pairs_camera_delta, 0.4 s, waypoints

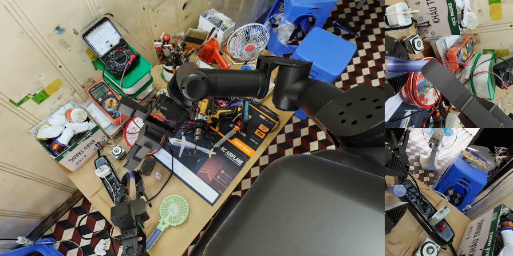R -196 107 718, -60 71 37, -10 -52 85, 37. L -191 155 734, -21 -71 68, 98 -20 9, 18. Camera 856, 0 -39 -92

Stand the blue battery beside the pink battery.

R: position x=-3 y=+3 z=+2 rotation rx=-0.2 ry=-0.3 rz=+0.2 grip=-37 | L: position x=-1 y=-3 z=-2 rotation rx=+0.4 ry=-0.1 rz=+0.0 grip=-18
